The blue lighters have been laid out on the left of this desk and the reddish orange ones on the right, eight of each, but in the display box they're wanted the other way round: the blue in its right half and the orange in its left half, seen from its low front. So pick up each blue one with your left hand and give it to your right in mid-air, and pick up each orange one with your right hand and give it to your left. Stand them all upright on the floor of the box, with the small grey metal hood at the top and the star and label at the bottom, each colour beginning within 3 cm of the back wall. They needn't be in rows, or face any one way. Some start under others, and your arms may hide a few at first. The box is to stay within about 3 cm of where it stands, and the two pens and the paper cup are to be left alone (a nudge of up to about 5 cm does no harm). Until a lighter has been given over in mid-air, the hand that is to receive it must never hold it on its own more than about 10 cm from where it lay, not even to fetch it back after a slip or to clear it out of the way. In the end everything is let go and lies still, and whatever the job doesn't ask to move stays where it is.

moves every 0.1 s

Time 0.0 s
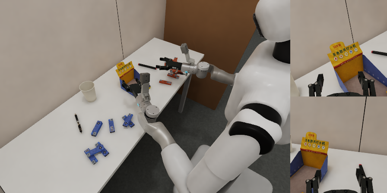C548 R517651457406505535535497594072e653648400 L476650416457503590589519541072e536646281

L500502493495501499467
L499505485491503499467
L498504479486505499479
L497506476482505498495
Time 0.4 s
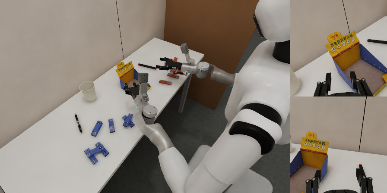C548 R517651457406505535535497594072e653648400 L476653410463520591592523533041e532643275

L497502476482505499500
L497502477483506499500
L497502477482506499500
L496502476482506499500
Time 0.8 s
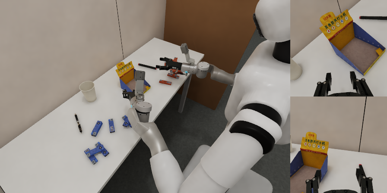C548 R517651457406505535535497594072e653648400 L476656400472545585595526518040e523636268

L497501477482506499500
L496503477482505499500
L497503478482506499500
L497503478481506498500
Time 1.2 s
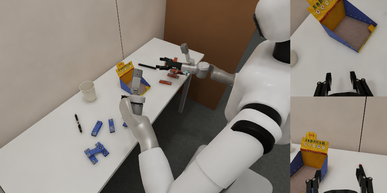C548 R517651457406505535535497594072e653648400 L476659390481567571597526502040e512626266

L495503477481506499500
L495503478482506499500
L495505477481505499500
L495505477481505499500
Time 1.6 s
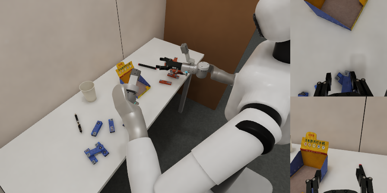C548 R517651457406505535535497594072e653648400 L475662380489585551597521487040e502615269

L495506478482506499500
L494506478482506499500
L495507481481505498500
L495507485481505498500
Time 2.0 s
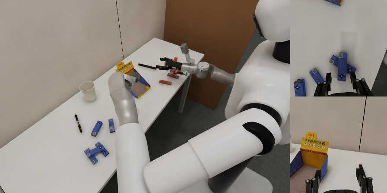C548 R517651457406505535535497594072e653648400 L475665371496596527596512473040e494604276

L497508492481506498500
L497509496481506499500e483466540
L497507500485505499500e487468536
L494505499487504501500
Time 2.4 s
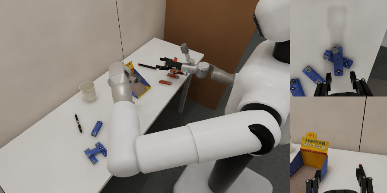C548 R517651457406505535535497594072e653648400 L474669369500600503593501465040e488593288

L497502500493502501500
hold
hold
hold
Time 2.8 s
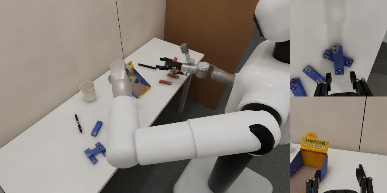C548 R517651457406505535535497594072e653648400 L474669370499600499593500463040e487591292

R501495500497501501460
R502489499494501501460
R503485500488503503470
R504484502483505504489 Le498487502
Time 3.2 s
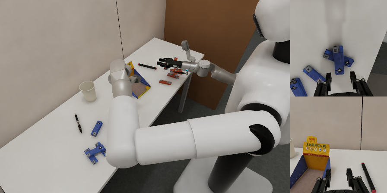C548 R518647456407508536537511592032e652649398 L474669370500600499593500463040e487591292

R504484501481505505500 Le498484502
R504483501482505505500 L496499499
R504484501482505504500
R504483501481505504500
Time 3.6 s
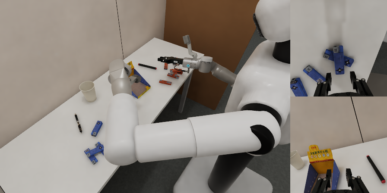C548 R519642455409513539541538583031e648651390 L474669370499600499593500463040e487588293

R504483502481505505500 Le498485502
R504482502482505505500 Le498483503
R504482502482505505500e487502494 L496499498
R504482502482505505500e489501499
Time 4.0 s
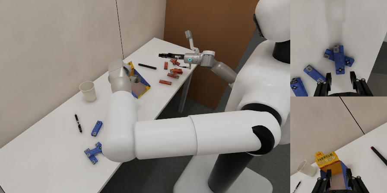C548 R520636455411519540543562565031e642652385 L474669370499600499593501463040e487584293

R502489502491503503500
R502489502492502503500 Le499486503
R503491502489503502500e494500504 Le499485503
R503488503490503503500e497500509 L497499499
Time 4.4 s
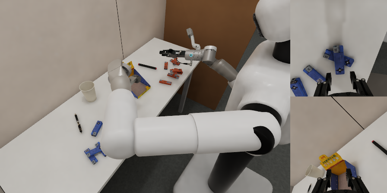C548 R521632455411522541543573553031e639653385 L474669370499600499593501463040e486582294

R500491500495501502500
R500493499496501501500
R501492499496501501500e503499512
R502490501496501502500e507499518 Le500488503
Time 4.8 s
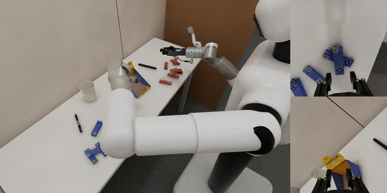C548 R522629455412524541542578547031e638653387 L474669370500600499593500463040e486581294

R500493499 Le500488503
R498496498 L497499498
R498498498
R499499498
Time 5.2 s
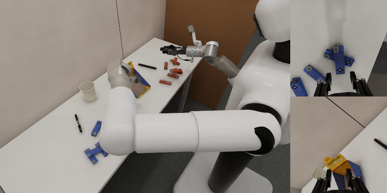C548 R522628456412523541542578546031e639652390 L474669370499600499593501463040e486579295

R499500498
R499500498
R499500498
hold
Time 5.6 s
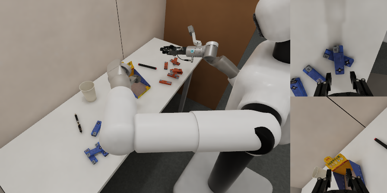C548 R521628455412523540542578546031e639652389 L474669370499600499593500463040e486579295

hold
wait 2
R498500495 L500507501
R496501491 L500514501
R495501489 L501522500500499499500
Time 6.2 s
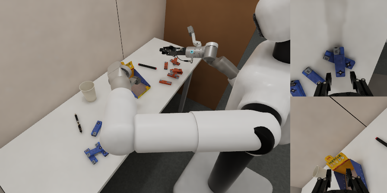C548 R520628453412523540542578547031e639652389 L474673370499600499593501463040e486580295

R495502489e507499510 L501525500
R495501488e509498513 L501522499
R495502488 L501518500
R495500488 L501512501
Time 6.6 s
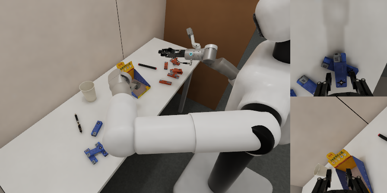C548 R518628448412523540542578547031e642652392 L474681369499600499593500464040e487584296

R495501488 L501509501
R495501488e502499506 L500504501500500500460e500496504
R495502488499500500500e503499509 L500502500500499500460e500494504
R495501489 L498500499500500501473
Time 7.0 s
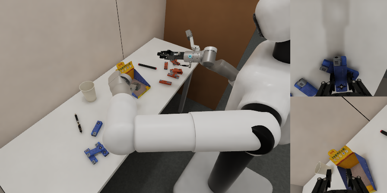C548 R517629444412524541542578546031e642652392 L474683370500600500593500464024e487584297

R494500488 L500500500500500500476
R494499489 L500500500500500500476
R494499488 L500500500500500500476
R495500489e500499507 L500491500
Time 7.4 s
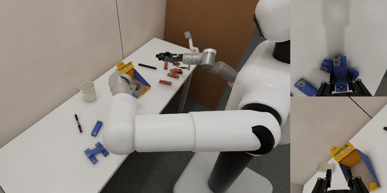C548 R514629439412524541542578546031e641652392 L474682370500600500593500464025e487583297

R495500488e500499509 L500483500
R495500489 L500474504501501500490
R494501488 L501469507502502499490e500478499
R494501489 L502470514505506499490e500479500
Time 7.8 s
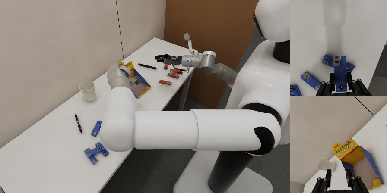C548 R513629435412523540542578546031e641652393 L475672372501600502592500462025e486578296

R494501489 L503473519507508499490
R495500489e497500506 L507477523509511497490
R495501488e497499508 L507478526511513496490
R494501488 L506479527511513496490
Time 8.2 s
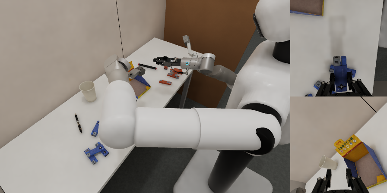C548 R511630430412523540542578546031e640652394 L478663381507599515584502446025e487574296

R494501489 L506479527511513497490
R494501489 L507480528512514497490
R494501489 L508480528512514496490
R494501489e495499507 L508482528512514496490
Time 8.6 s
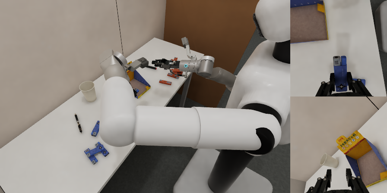C548 R509630426412524540542578546031e638652393 L481654393517594529572508431025e487574298

R495500489e495499509 L508483528512514496490
R495501489 L508483528511513495490
R494501488 L508482528511513495490
R494501488 L508483529512513496490
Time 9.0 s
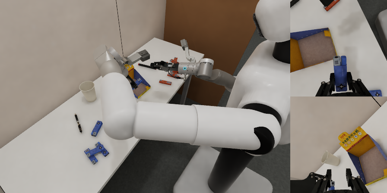C548 R507630421412523540542578546031e637652394 L484647404530587539557517420025e487575303

R495500490e494499506 L507485526510512496490
R496500494e495499510 L505491517506507497490
R497500495 L504492514504504498490e502495512
R497501495 L505492514504504499490e503494513
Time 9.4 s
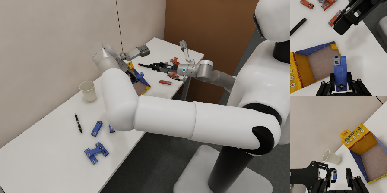C548 R505630419412523540542578546031e635652396 L487643411538582544549523416025e488576309

R498501495 L502493513503504500490
R498500496e496499507 L502494510503503499490
R498500497e496499509 L502495508502502499490
R498500499 L502498505
